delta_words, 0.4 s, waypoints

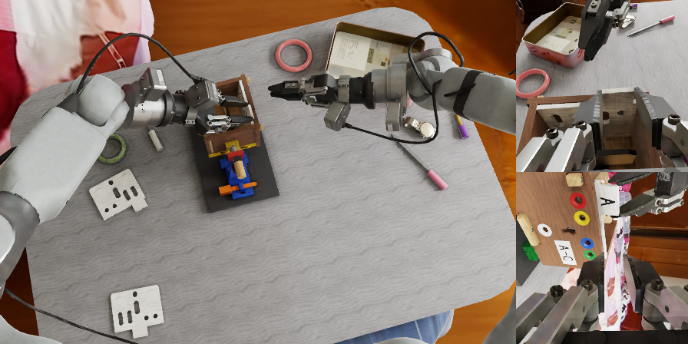R 32 1047 525, -96 24 12, -24 -97 3, 19. L -22 1052 482, 80 57 21, 26 -2 -97, 27. Camera 1254, 0 95 33, 100 0 0

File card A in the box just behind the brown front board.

R close 1 L down 2 away 1 tipaway 0 open 12
